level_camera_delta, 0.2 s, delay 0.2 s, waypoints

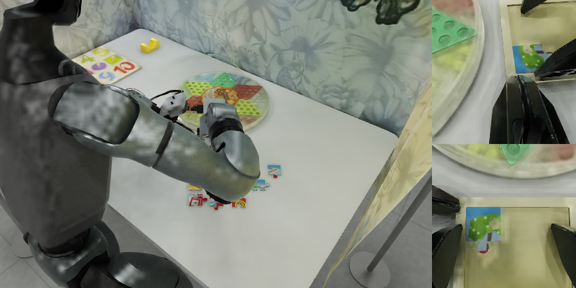R -4 564 579, -1 82 57, 100 3 -2, 74. L -55 565 603, 82 56 -9, -12 1 -99, 0. Camera 579, 0 70 72, 100 0 0

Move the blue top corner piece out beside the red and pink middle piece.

R507505496497501496488 L496507500498499504500
